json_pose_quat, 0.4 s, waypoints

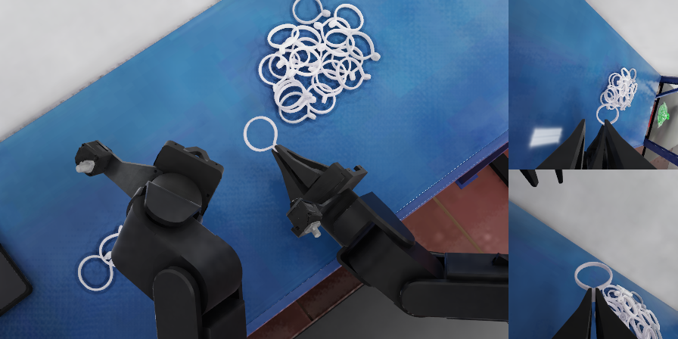R 498 -25 86, 99 11 -8, 13 -83 54, 3. L 535 74 150, 43 -50 -76, 27 -73 63, 19. Base. Camera 328 142 885, 21 -15 -97, -59 -80 0
{"right": {"position": [0.498, -0.025, 0.086], "rotation": [0.156, 0.692, 0.246, 0.661], "gripper": 0.003}, "left": {"position": [0.535, 0.074, 0.150], "rotation": [0.309, 0.914, 0.203, 0.165], "gripper": 0.019}, "base": [0.000, 0.000, 0.000]}

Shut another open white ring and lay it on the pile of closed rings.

{"right": {"position": [0.502, -0.070, 0.085], "rotation": [0.100, 0.723, 0.229, 0.644], "gripper": 0.000}, "left": {"position": [0.530, 0.091, 0.143], "rotation": [0.293, 0.933, 0.128, 0.163], "gripper": 0.020}}
